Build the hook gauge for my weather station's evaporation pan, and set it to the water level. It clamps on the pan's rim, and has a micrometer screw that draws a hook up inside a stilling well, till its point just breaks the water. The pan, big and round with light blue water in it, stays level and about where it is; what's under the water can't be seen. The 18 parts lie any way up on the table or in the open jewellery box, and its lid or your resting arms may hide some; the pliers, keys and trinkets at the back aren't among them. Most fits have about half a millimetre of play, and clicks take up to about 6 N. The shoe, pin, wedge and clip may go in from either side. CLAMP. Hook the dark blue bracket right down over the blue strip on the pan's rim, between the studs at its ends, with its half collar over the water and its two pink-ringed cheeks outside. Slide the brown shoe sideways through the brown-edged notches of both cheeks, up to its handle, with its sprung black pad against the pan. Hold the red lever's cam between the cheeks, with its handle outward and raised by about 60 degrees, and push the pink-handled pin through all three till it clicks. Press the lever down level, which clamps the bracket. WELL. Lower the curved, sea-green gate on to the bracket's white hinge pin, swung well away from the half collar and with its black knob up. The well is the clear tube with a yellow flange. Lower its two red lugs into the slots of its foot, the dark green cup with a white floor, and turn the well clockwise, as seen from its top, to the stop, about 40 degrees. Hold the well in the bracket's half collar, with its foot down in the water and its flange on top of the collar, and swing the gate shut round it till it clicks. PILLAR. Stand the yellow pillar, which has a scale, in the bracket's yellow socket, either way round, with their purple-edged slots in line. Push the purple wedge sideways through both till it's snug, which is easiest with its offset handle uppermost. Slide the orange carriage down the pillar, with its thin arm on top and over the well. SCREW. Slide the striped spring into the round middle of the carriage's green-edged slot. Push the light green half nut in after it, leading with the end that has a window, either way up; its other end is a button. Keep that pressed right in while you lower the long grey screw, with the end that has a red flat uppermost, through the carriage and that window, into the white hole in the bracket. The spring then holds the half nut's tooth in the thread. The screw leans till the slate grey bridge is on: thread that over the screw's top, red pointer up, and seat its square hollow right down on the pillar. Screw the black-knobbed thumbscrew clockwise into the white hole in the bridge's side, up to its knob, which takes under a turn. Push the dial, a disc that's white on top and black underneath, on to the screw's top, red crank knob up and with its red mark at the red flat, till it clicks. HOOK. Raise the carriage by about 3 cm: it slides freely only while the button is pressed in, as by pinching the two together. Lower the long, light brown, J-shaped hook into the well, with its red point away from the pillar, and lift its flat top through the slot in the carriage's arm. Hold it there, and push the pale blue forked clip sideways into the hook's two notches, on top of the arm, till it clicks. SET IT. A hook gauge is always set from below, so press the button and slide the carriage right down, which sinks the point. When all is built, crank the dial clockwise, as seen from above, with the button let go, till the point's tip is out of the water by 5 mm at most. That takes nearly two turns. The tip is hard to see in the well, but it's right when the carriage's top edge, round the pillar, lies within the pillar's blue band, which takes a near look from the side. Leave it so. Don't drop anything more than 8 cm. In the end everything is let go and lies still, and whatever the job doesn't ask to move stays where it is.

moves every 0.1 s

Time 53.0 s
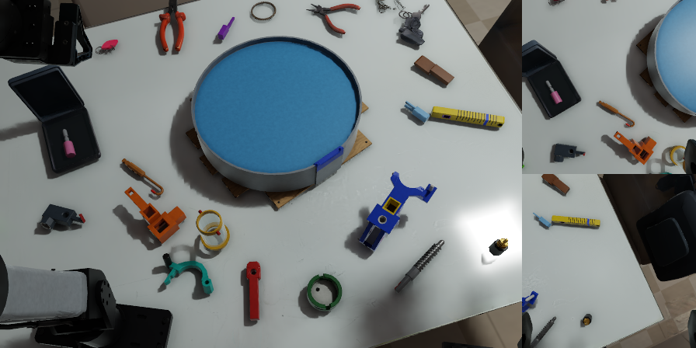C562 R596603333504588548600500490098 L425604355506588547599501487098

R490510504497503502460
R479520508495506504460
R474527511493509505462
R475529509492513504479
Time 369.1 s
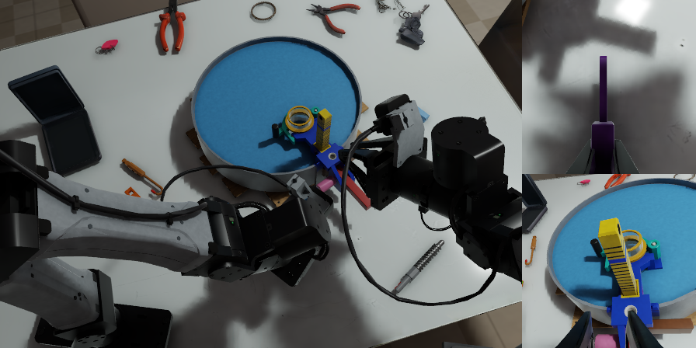C562 R520645339433540562573524564023 L502677316535586536576496435012

L503497501
L503497500
L502498500
hold
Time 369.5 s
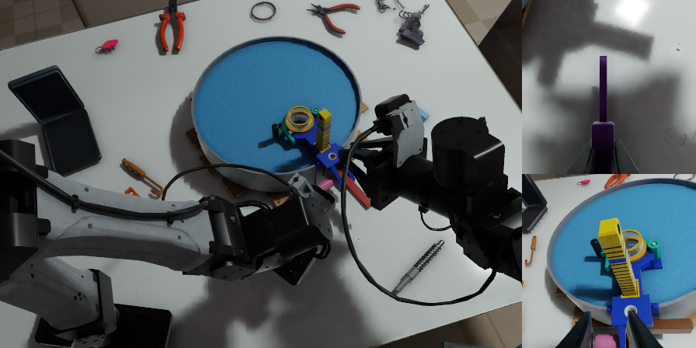C562 R520645339433540562573524564023 L503677316536586536576495435012

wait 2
L500503500
L500506500501501500490
L500508500
L498510500
L495513499501501502490
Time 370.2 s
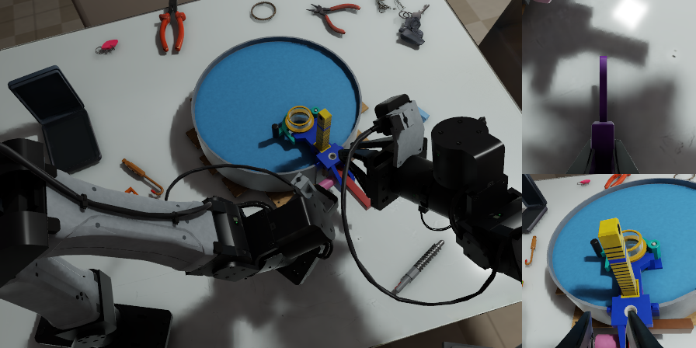C562 R520645339433540562573524564023 L505677316537585536576494435012

L494513499501501503490
L492512498501501504490
L491511498501501504490
L492508498501501503490
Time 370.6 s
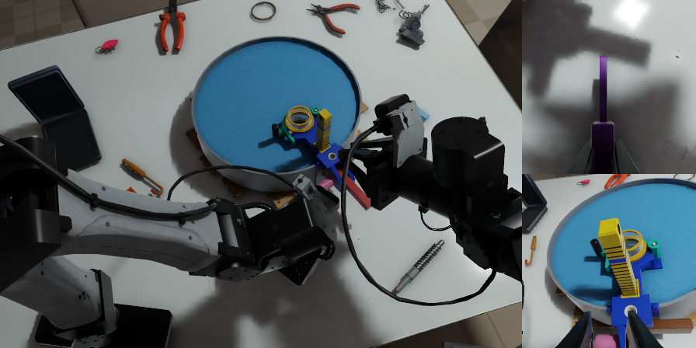C562 R520645339433540562573524564023 L505678316537585537576495435012

L492508498
L492508498
L492508498
L492508497500501503490
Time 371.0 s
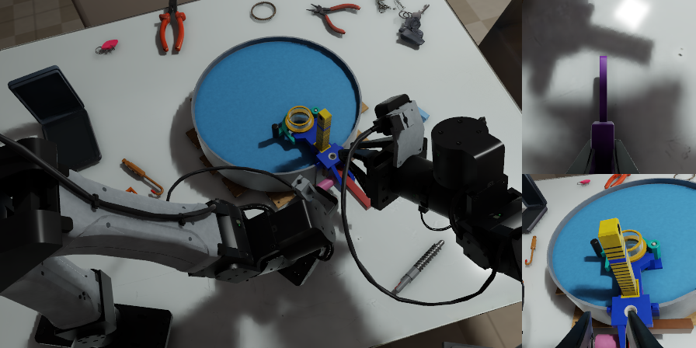C562 R520645339433540562573524564023 L504679316536585537576496435012

L494506498
L497503499
L498501500
hold
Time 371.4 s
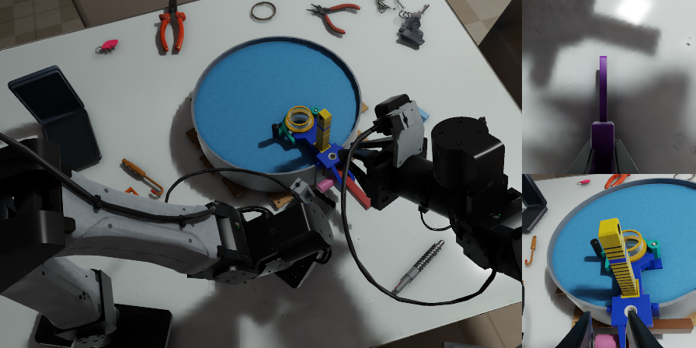C562 R520645339433540562573524564023 L503680316535586537575497434012

hold
L499500500500500500514
L499500500500500500509
L499500500500500500506
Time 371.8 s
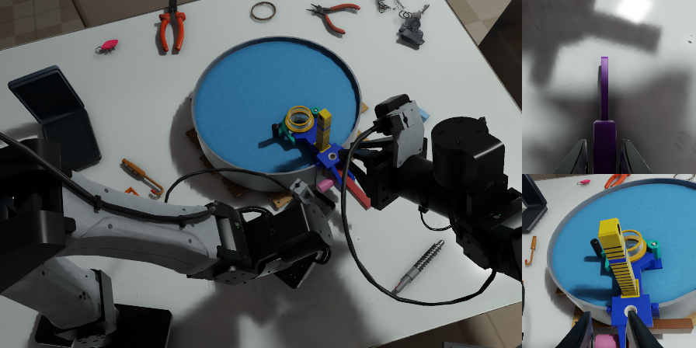C562 R520645339433540562573524564023 L503680316535586537575497434021

hold
hold
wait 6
L495486494500500499505
L489474489500500499505
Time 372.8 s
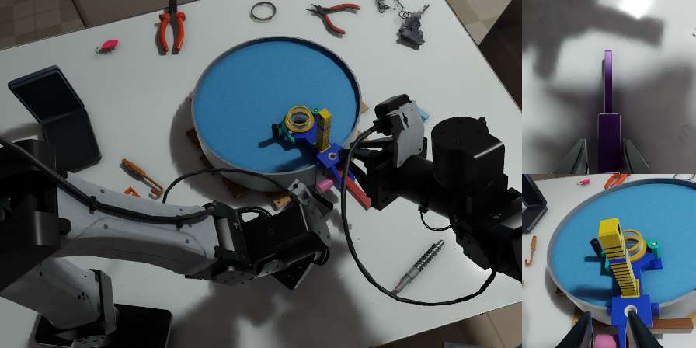C562 R520645339433540562573524564023 L501679315534587536575499434023

L491473487506500495500
L497480490511500490500
L495494492515499490500
L492498495517497490500
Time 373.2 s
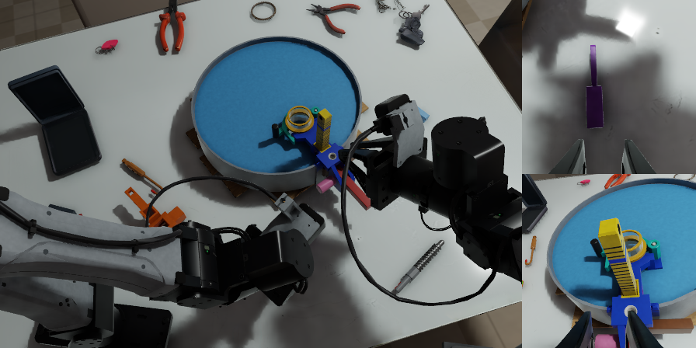C562 R520645339433540562573524564023 L500674310544578544571499430025

L491497498518496488500
L490495501517495488500
L491495503513494491500
L494497506510493492500
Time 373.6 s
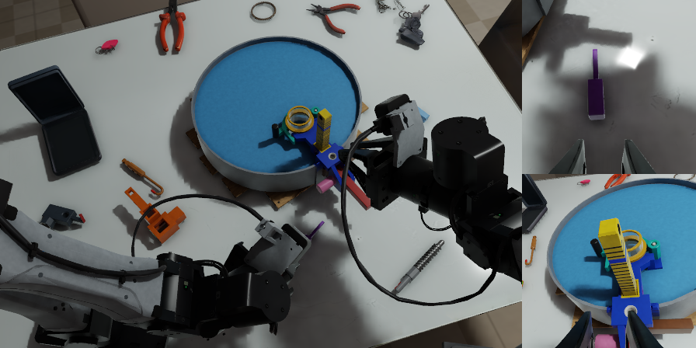C562 R520645339433540562573524564023 L498674308552566555571502430025

L499499508509493491500
L499505509508493493500
L496508507506495498500
L496505504504496500500
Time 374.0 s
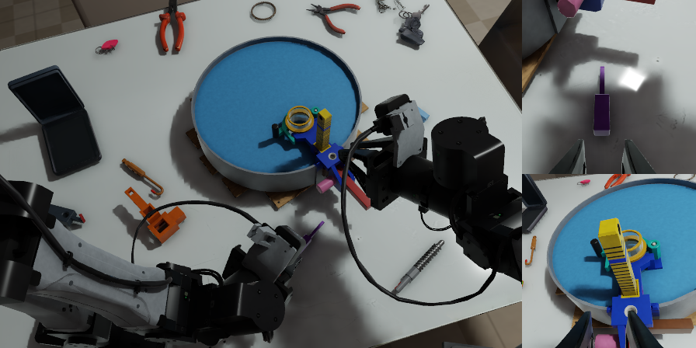C562 R520645339433540562573524564023 L499674311555555563575501434025

L498502502502498500500
hold
hold
L499502500
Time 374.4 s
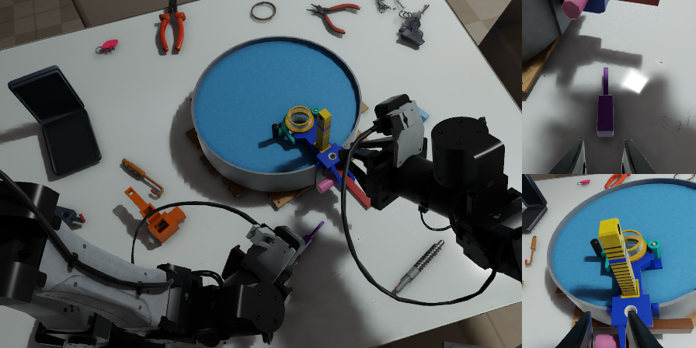C562 R520645339433540562573524564023 L499674311554554564576502435025

hold
hold
hold
hold
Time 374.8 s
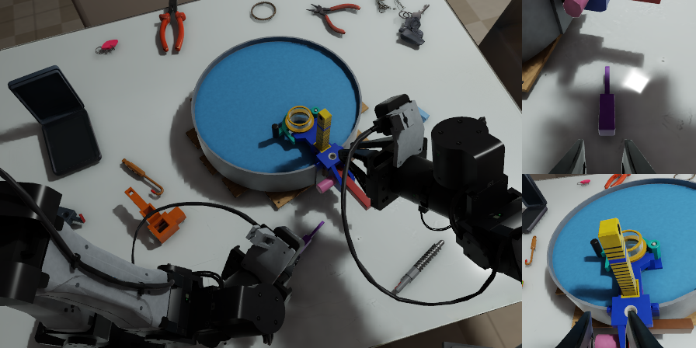C562 R520645339433540562573524564023 L498674311554554565576502435025

hold
L504504505500500500507
L507507509500500500507
L507510510
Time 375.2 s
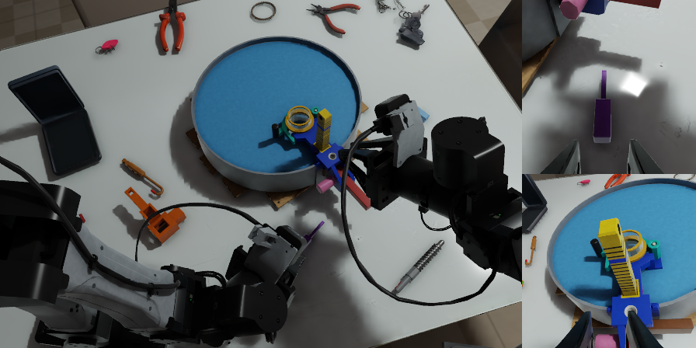C562 R520645339433540562573524564023 L500675312554553565577500436031

L507509510500501503500
L507506506500502503500
L509503505499503502500
L512501505
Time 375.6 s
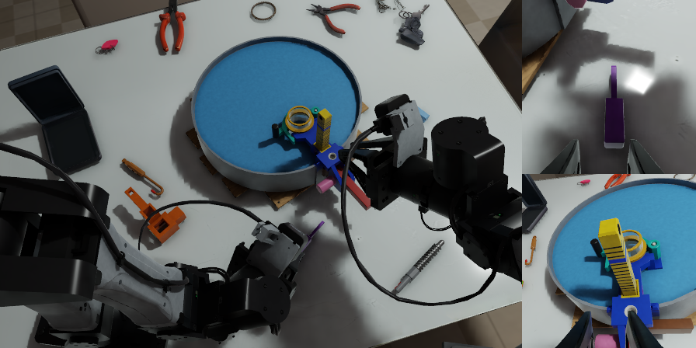C562 R520645339433540562573524564023 L500678314552554566577503436031

L513501506
L515501506
L515500506
L514498504
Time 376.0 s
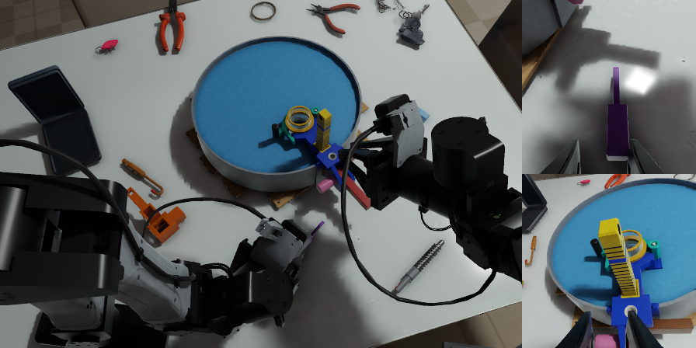C562 R520645339433540562573524564022 L501680316552555565577503436031

L512497502
L512496502
L512495502
L511495502
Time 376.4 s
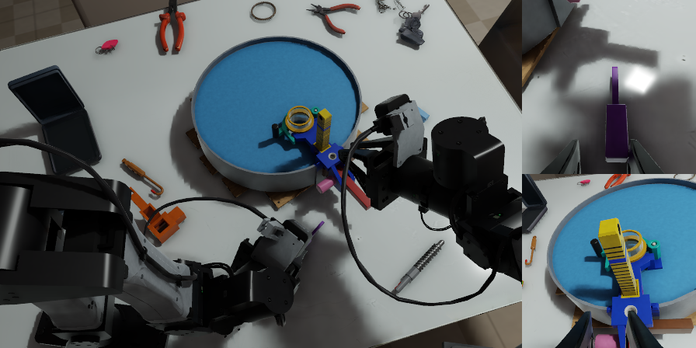C562 R520645339433540562573524564022 L501680316552555565577503436031

L511495502
L508496501
L505498500
L503499500
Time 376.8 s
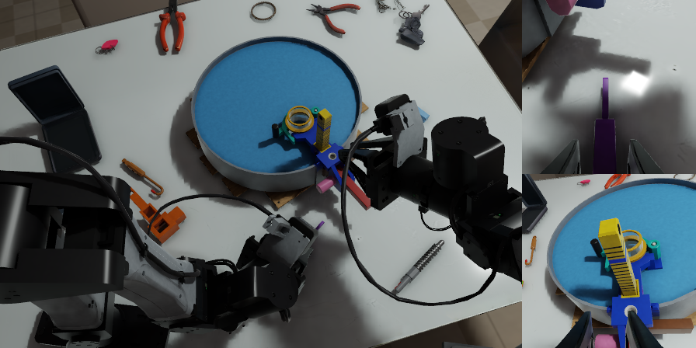C562 R520645339433540562573524564022 L503679316554555564576502435031

hold
hold
hold
L499500500500499500469
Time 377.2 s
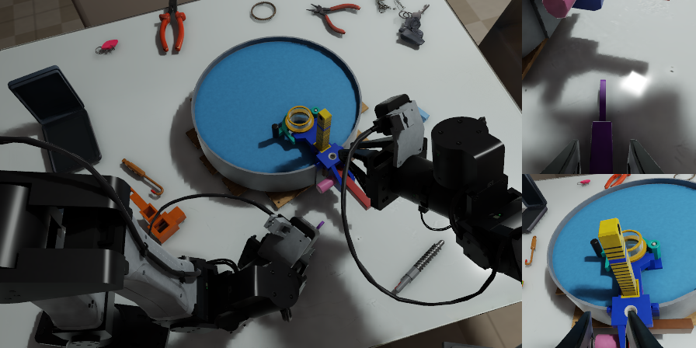C562 R520645339433540562573524564022 L504679316554555564575502434021

L499500500500499500469
L499500500500499500490
L499500500500499499490
L499500500500499499490
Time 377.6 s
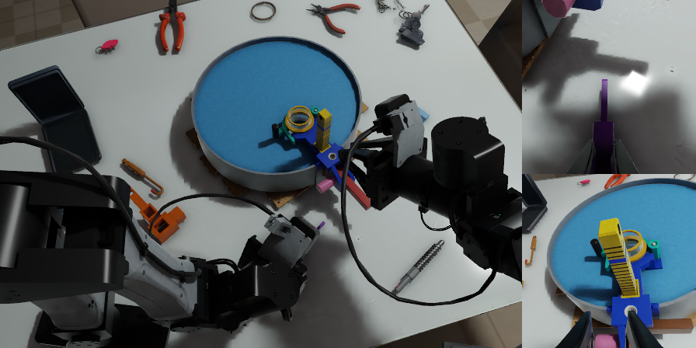C562 R520645339433540562573524564022 L504679316554555564575502434011

hold
hold
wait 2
L499485501501500500490
L498470502502500500490
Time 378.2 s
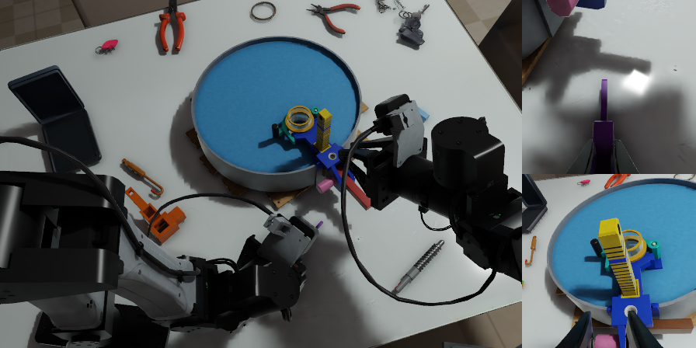C562 R520645339433540562573524564022 L503679316553556564576503435011

L499450507503502496490
L503436513504504491490
L497439526503508493490
L491448532502513498490
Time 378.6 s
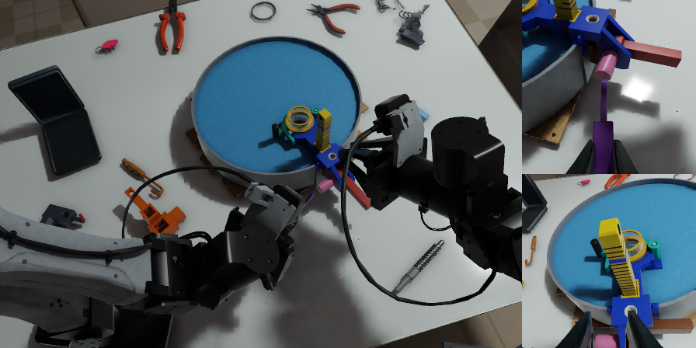C562 R520645339433540562573524564022 L498661324554552566577501437011

L487466530501519501490
L489478524501524502490
L492487516501526502490
L500502507500525503490
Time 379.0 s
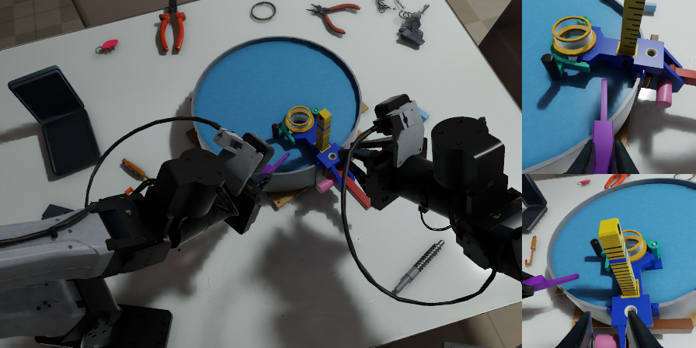C562 R520645339433540562573524564022 L490656337558554562572502431012

L508509500500523501490
L510513497500519501490
L511514495499514501490
L512512495499511501490
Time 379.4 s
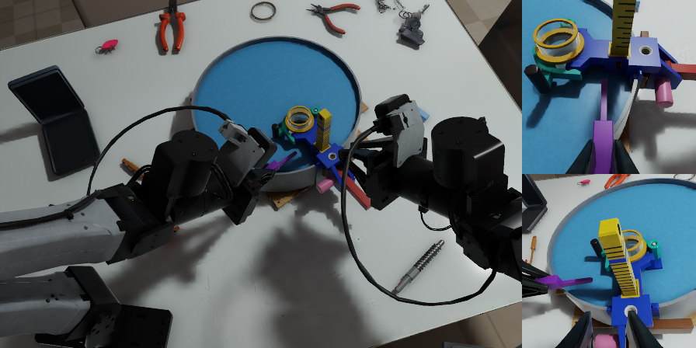C562 R520645339433540562573524564022 L492659339565554554563502422012

L511510496499508501490
L510506498500506500490
L509501498501505499490
L509500499501505499490
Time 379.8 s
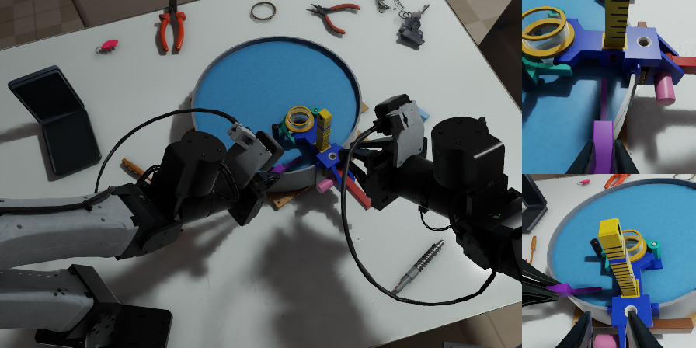C562 R520645339433540562573524564022 L494662340565555552562502421012

L510500500500505500490
L511501500500505500490
L512497500501505499490
L509497498501505499490
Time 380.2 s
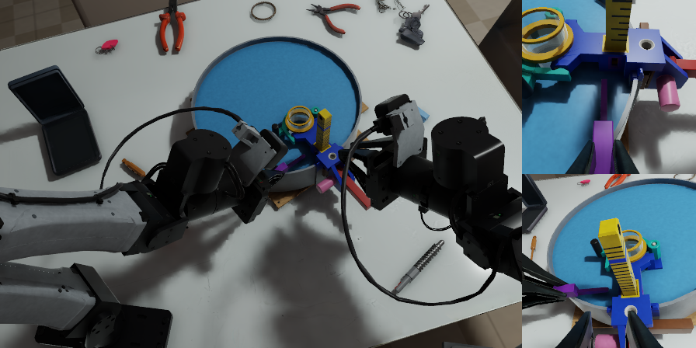C562 R520645339433540562573524564022 L495663341565555552562502421012

L506497498500504499490
L506497497500504499490
L506497497500504499490
L506497497500504499490
L505497497501504499490
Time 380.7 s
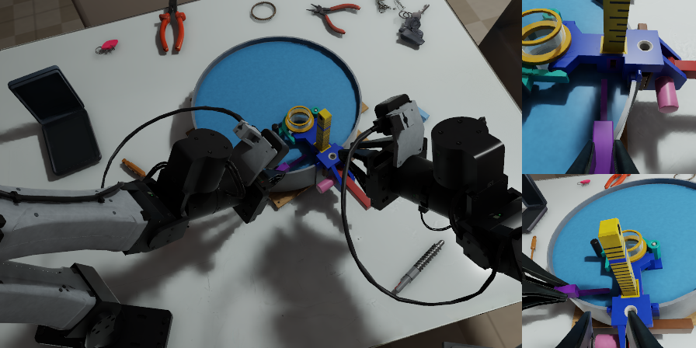C562 R520645339433540562573524564022 L496663341566555551561501421012

L504497498501503500490
L503498499
L503498500
L502499500
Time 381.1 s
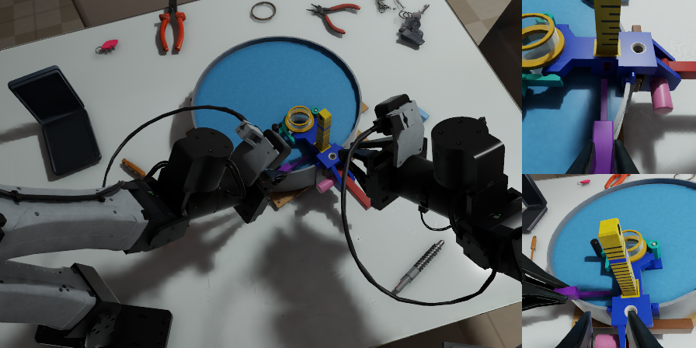C562 R520645339433540562573524564022 L496662341567555550559502419012

L501499500
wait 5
L502500501500500499490
L505500503
L506500503500501498490
L506500503
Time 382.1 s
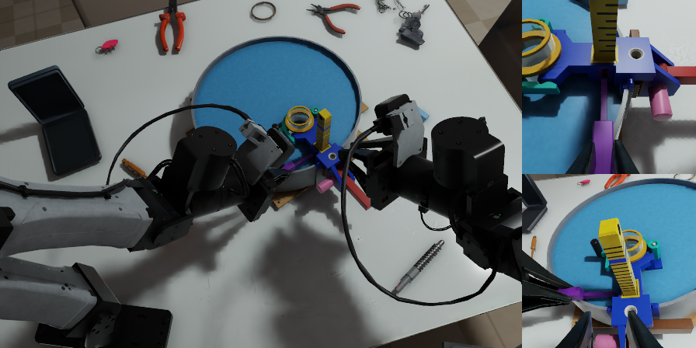C562 R520645339433540562573524564022 L498662341568554550558502419012

L505500503
L503500502
L502499501
hold
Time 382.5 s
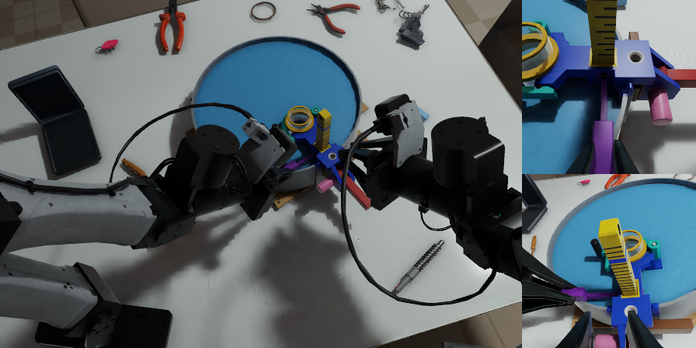C562 R520645339433540562573524564022 L499662342568554550558502419012

hold
hold
hold
hold
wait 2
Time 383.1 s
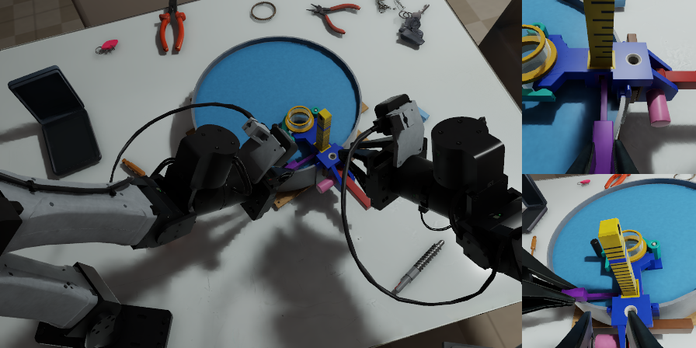C562 R520645339433540562573524564022 L499662342569553549558501418012

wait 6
L499500501500499500490
L499500501
L498500502500498499490
L497500503
L497501502
L498501501
L498501501
L497501501
L498501502
L497501501
L497501501
L497501501
L497501501
L497501501
L498501501
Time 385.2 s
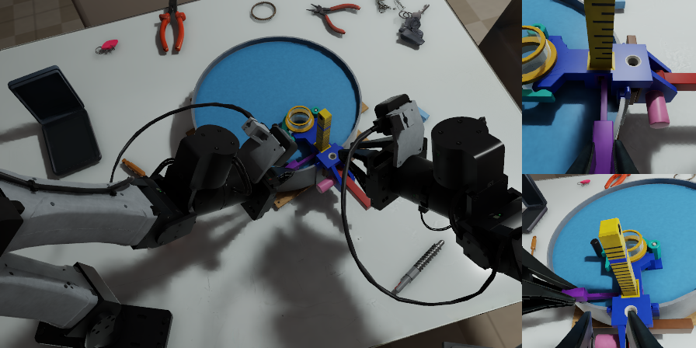C562 R520645339433540562573524564022 L499662342569553549558501418012

L498501501
L498501501
L498501501
L498501501
L498501500
hold
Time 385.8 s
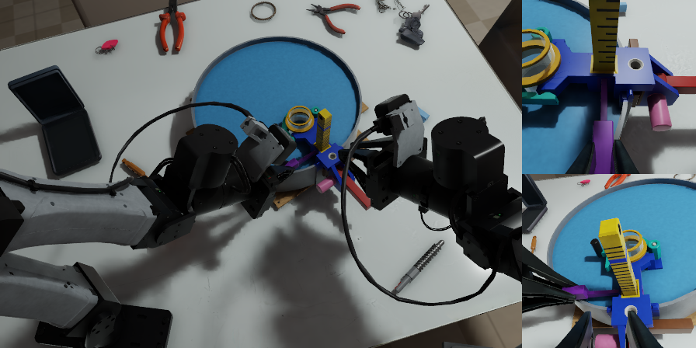C562 R520645339433540562573524564022 L499662342569552550558500419012

L499503498
L499503498
L499503498
L499502498
L499502498
L499502499
L499502499
L499502499
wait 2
L500501499500500500490
L502501500501500499490
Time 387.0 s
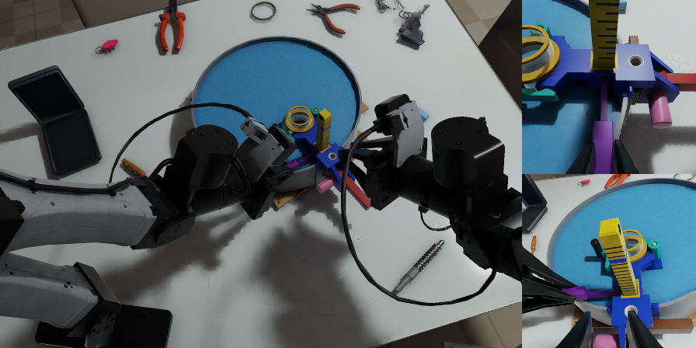C562 R520645339433540562573524564022 L499662342569552550558500419012

L503500500
L504500501
L505501502
L506500503
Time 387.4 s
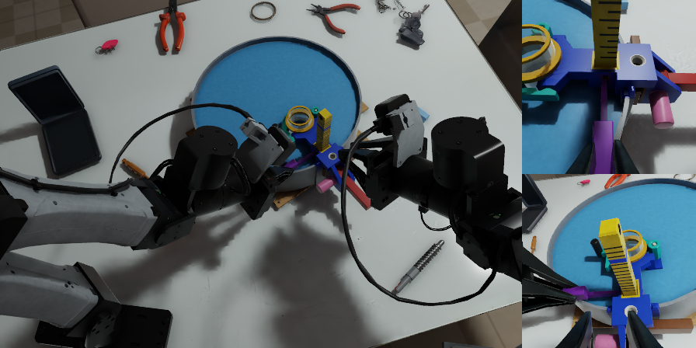C562 R520645339433540562573524564022 L499662342569552550559501419012

L506498504
L506497504
L506497504
L506497503
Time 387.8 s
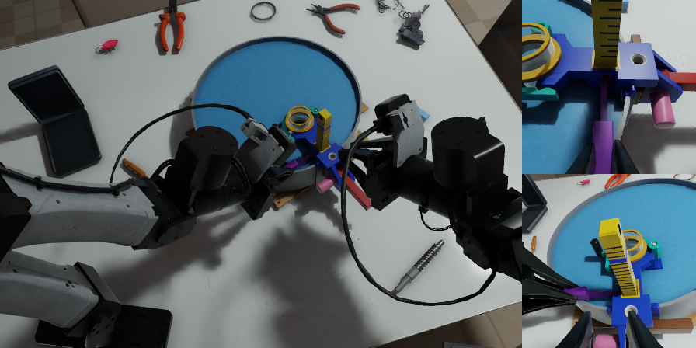C562 R520645339433540562573524564022 L499663342569552550559501419012

L506497503
L506497503
L505497503
L505497503
L504497503
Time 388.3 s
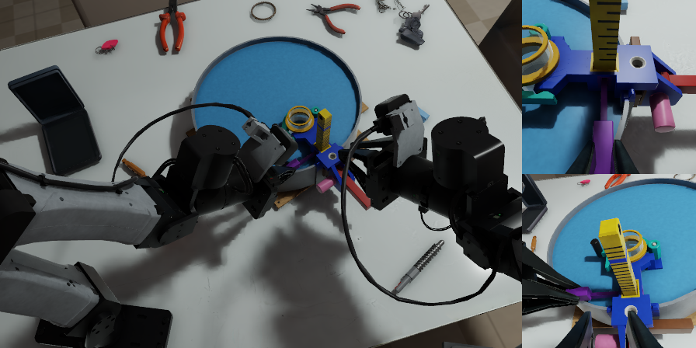C562 R520645339433540562573524564022 L500663343569552550559500419012

L503497502
L502497501
L501497501
L501497501
